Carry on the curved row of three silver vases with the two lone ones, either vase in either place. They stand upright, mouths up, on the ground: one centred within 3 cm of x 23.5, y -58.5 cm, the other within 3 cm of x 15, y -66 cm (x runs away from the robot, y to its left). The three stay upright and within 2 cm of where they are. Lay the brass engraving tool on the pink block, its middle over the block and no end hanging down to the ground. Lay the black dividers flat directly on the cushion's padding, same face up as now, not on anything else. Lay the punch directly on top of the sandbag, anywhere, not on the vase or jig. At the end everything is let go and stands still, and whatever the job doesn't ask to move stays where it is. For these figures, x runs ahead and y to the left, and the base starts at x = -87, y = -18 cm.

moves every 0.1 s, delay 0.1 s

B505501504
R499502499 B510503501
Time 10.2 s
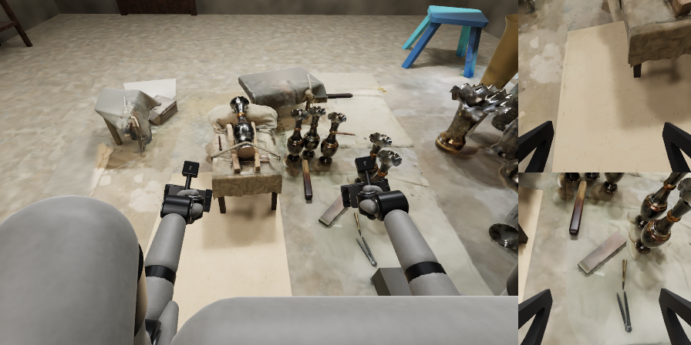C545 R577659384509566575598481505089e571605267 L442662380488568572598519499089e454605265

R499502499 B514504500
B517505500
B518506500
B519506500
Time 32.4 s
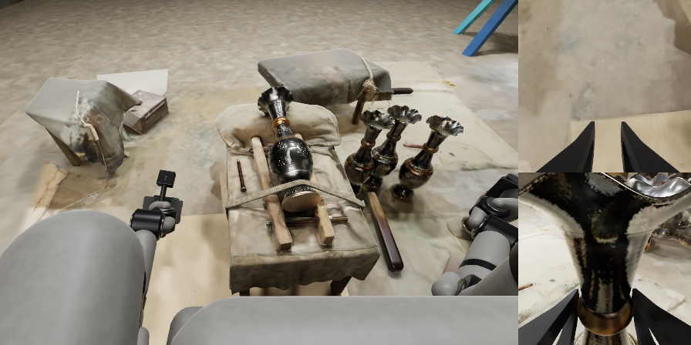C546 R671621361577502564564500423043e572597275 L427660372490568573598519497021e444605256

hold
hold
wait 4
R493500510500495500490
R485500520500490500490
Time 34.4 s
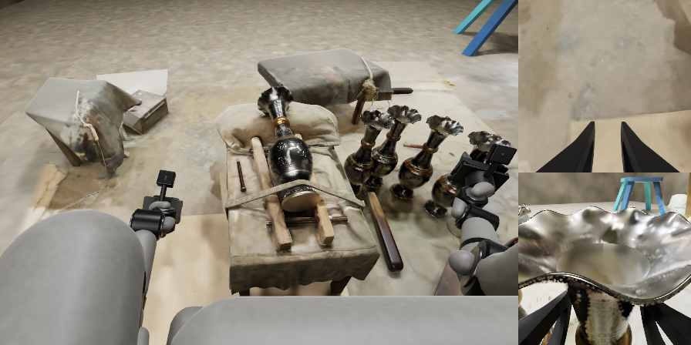C546 R653620387545497589589499455058e578588284 L427660372490568573598519497021e444605256

R498516494497500503500
R498517494497500503500
R498514496
R497507500
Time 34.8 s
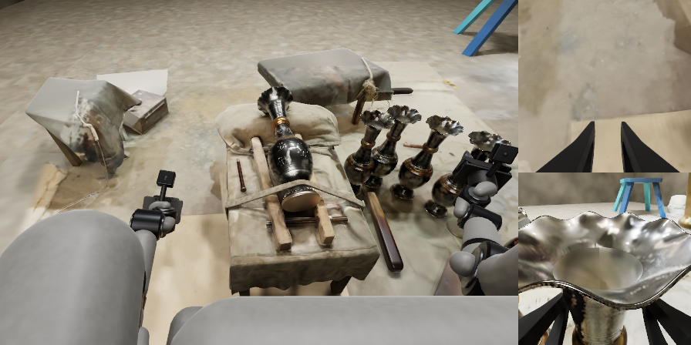C546 R653624385546501589589499454058e578588284 L427660372490568573598519497021e444605256

hold
R500497502
R499502500
hold
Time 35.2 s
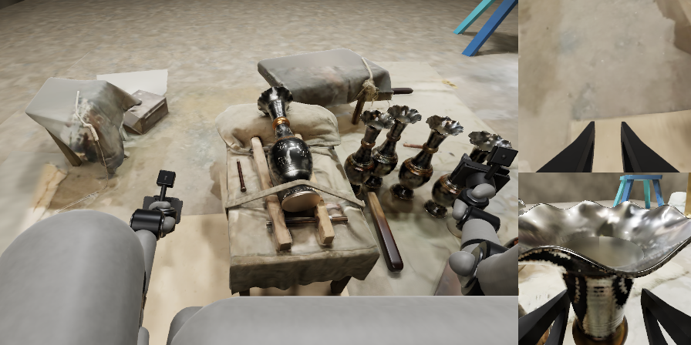C546 R653624385546501589589499454058e578588284 L427660372490568573598519497021e444605256

hold
R500503499
R500503499
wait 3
R495500489
R489500478
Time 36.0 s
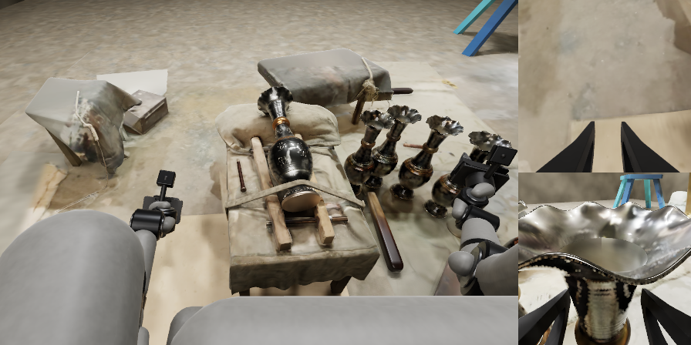C546 R653623385545500589589500455058e577590282 L427660372490568573598519497021e444605256

R482506460
R476516450498499501500
R480516437498494501500
R485512432498489501500
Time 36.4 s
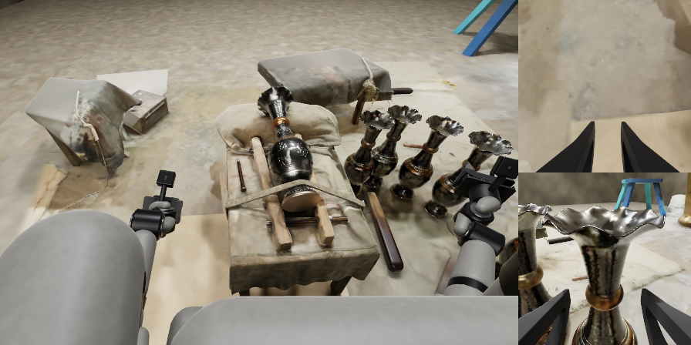C546 R645622371543499590590500457058e566604265 L427660372490568573598519497021e444605256

R496510427498490500500
R500510428498492500500
R510509431499497500500
R520505433499503500500
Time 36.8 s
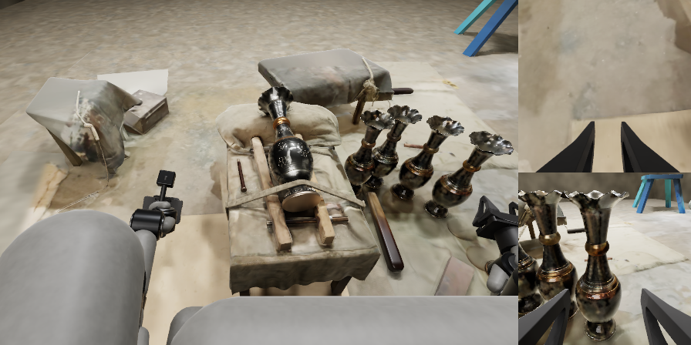C546 R645625340531501595595500469058e559611241 L427660372490568573598519497021e444605256

R526503440499507500500
R528501445500509499500
R522502458500508500500
R516502468500506500500
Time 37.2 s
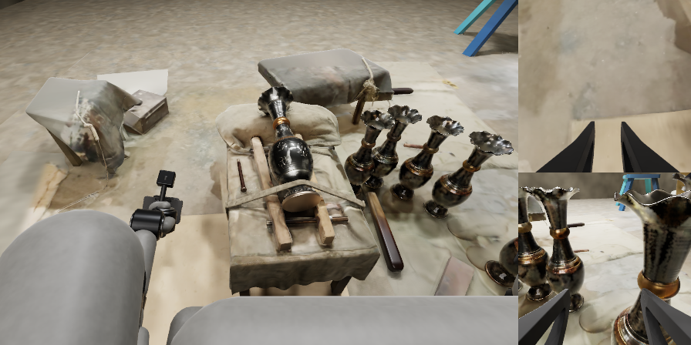C546 R654625320540501592592499460058e558611232 L427660372490568573598519497021e444605256

R508504483500503501500
R502503494
hold
hold
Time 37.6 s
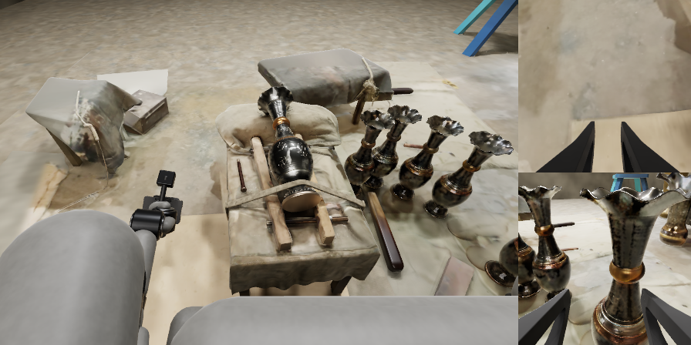C546 R657626314543501590590499457058e560610231 L427660372490568573598519497021e444605256

hold
R513501505500494500500
R525501512500487500500
R534496520500486498500
R532486531501487497500
R521487534501492498500
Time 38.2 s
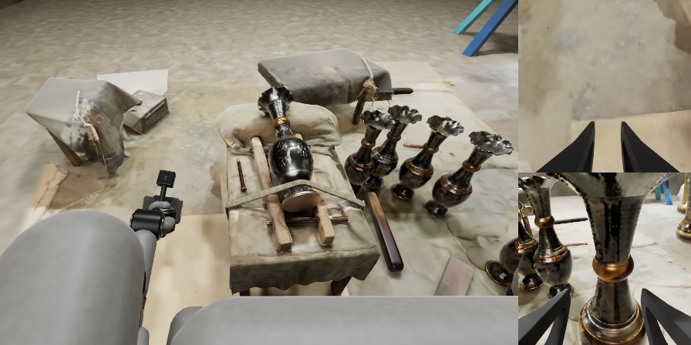C546 R667628319528503596596501472058e571607235 L427660372490568573598519496021e444605256

R512491533501496498500
R505495519501498499460
R503498507500499499460
R502497501500500499460
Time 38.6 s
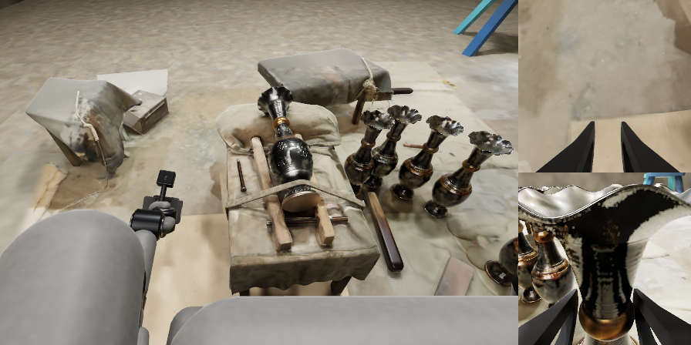C546 R670626327524501597597501476044e579604242 L427660372490568573598519497021e444605256

R502498501500501499460
R503498500500501499460
R502498500500500499460
R501492504
R502487507
R502483509
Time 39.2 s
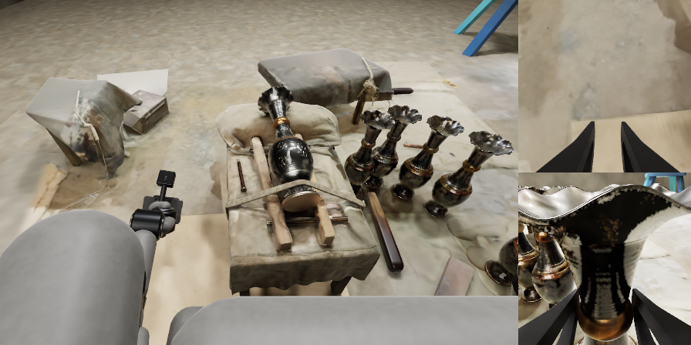C546 R670626328524503597597501476043e579604242 L427660372490568573598519497021e444605256

R502479510
R502480507
R502486504
R502491502
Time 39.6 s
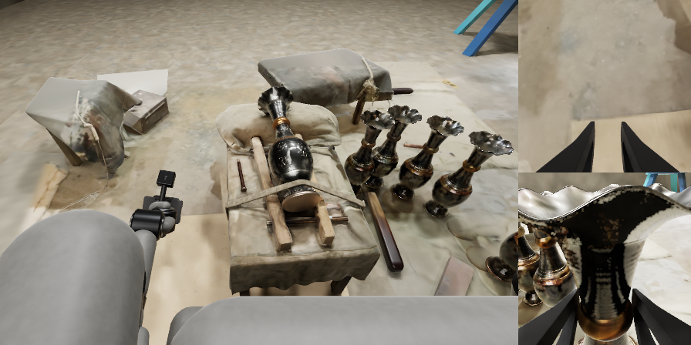C546 R669623330524503597597501476043e579604242 L427660372490568573598519497021e444605256

R502492502
R502492502
R502492502
R502493502
R501494502
R501496502
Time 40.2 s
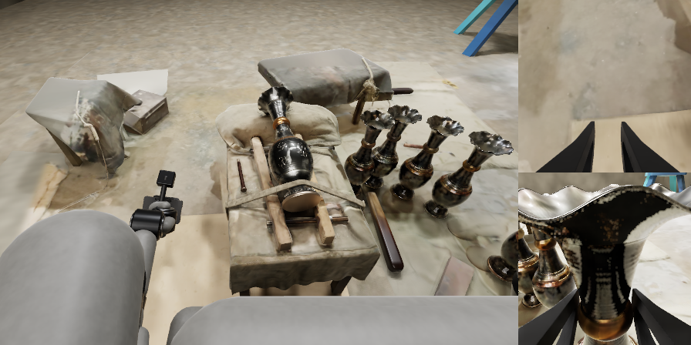C546 R670622330524503597597500476043e579604242 L427660372490568573598519497021e444605256

R501496502
R501498501
hold
hold
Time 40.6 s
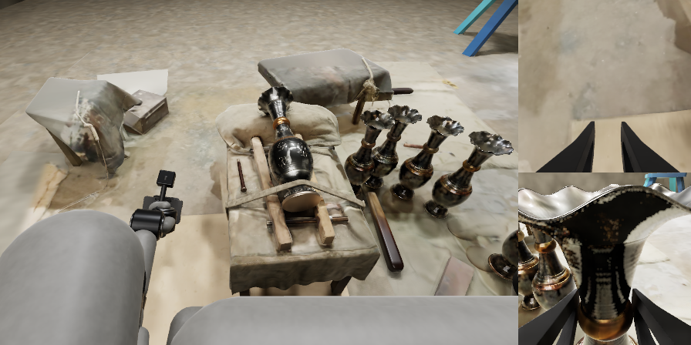C546 R670621331524502597597500476043e580604242 L427660372490568573598519497021e444605256

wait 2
R500501514500501500490
R500501527500503500490
R498500544500503500490
R497498551500503499490
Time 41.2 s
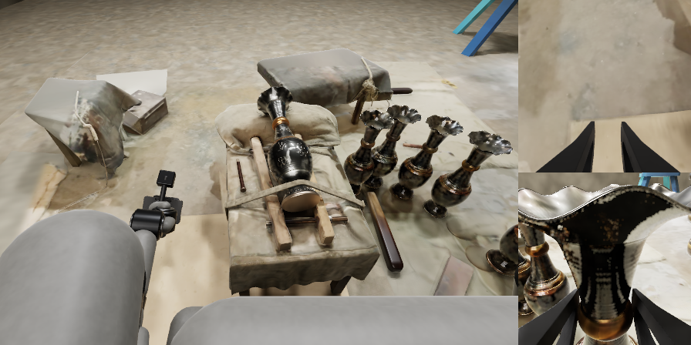C546 R671621336528502596596500472043e581603246 L427660372490568573598519496021e444605256

R499498552500504499490
R500496552501505499490
R500499542501504499490
R498502533
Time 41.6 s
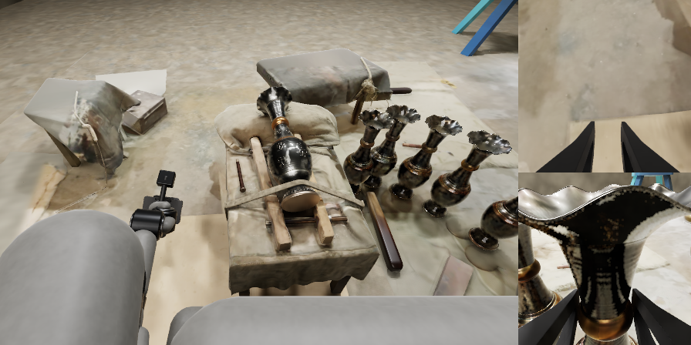C546 R676623356533502594594501467043e589599260 L431661370489568573598519497021e450605254

R500508517
R500512508
R499507503499500499517
R498502503499500499517
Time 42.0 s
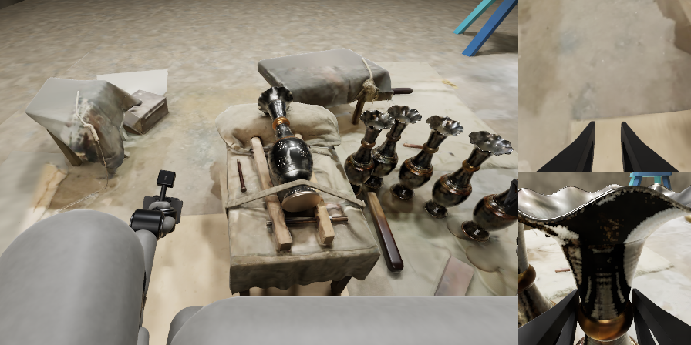C546 R671626362535502594594501465043e587593269 L427660372490568573598519497021e444605256

R497499504500499499516
R496508500
R494513499498499502500
R494515498497499502500
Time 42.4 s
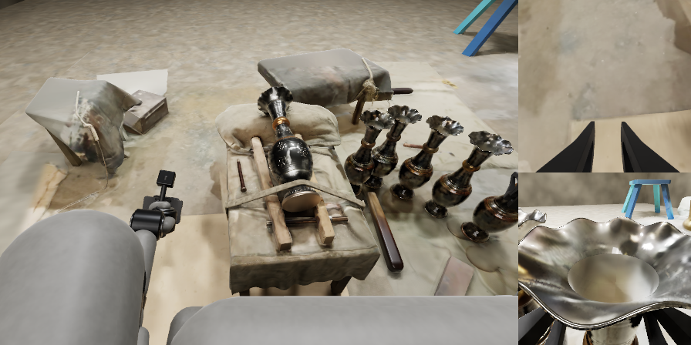C546 R672621363535499594594499465058e587592269 L427660372490568573598519497021e444605256

R496513498
R496510499
R497505501
R498503501
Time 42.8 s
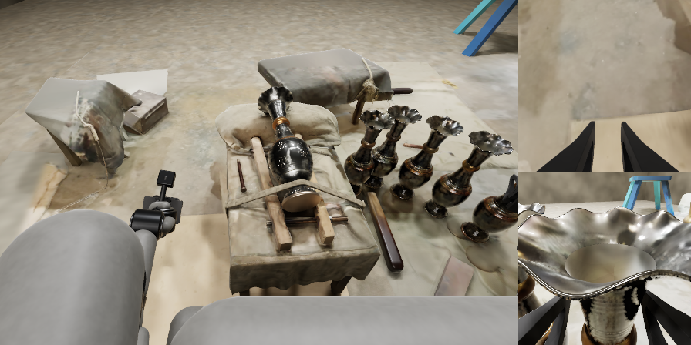C546 R672623363535500594594499465059e587593269 L427660372490568573598519497021e444605256

R498502501
R499502500
R499502500
R500502499
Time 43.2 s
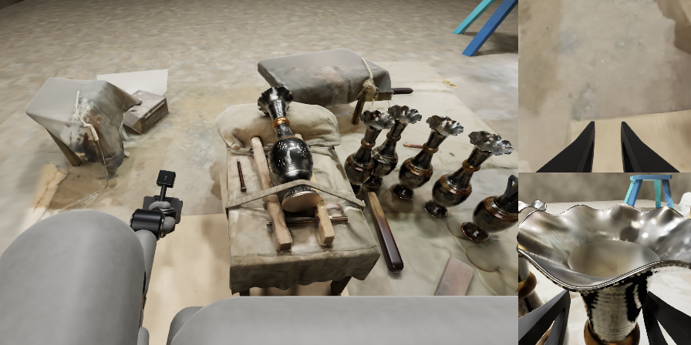C546 R671623363535501594594500465059e587593269 L427660372490568573598519497021e444605256

hold
hold
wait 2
R495500487
R490500474
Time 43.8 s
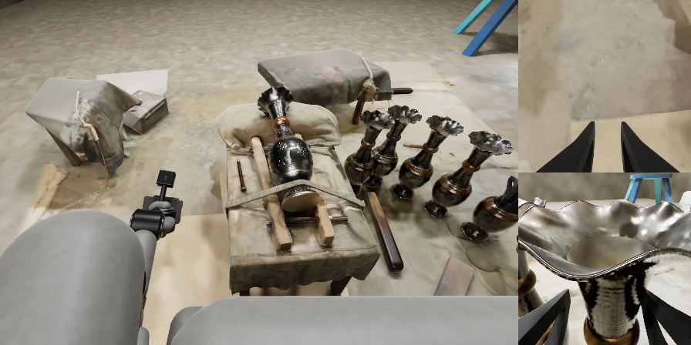C546 R670623362534501594594500466059e584596265 L427660372490568573598519497021e444605256

R485508454495500502500
R481519443490499504500
R481527445481497506496
R484534454472495509500
